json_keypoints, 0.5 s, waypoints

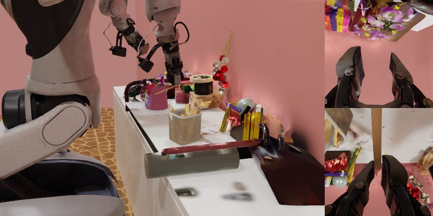R 390 -55 173, 20 2 -98, -4 100 1, 9. L 337 352 226, 52 30 -80, -50 87 -1, 40. Camera 49 -1295 466, 22 93 -29, 97 -23 0
{"right": {"points": [365.3, -56.9, 290.4, 390.4, -69.1, 172.8, 389.3, -40.2, 173.1]}, "left": {"points": [274.2, 317.0, 322.3, 322.1, 378.4, 226.3, 352.0, 326.5, 226.6]}}

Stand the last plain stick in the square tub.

{"right": {"points": [340.7, -118.0, 307.8, 396.9, -133.0, 202.1, 397.9, -107.7, 202.0]}, "left": {"points": [273.7, 317.2, 322.7, 321.3, 379.2, 226.8, 351.6, 327.1, 227.1]}}
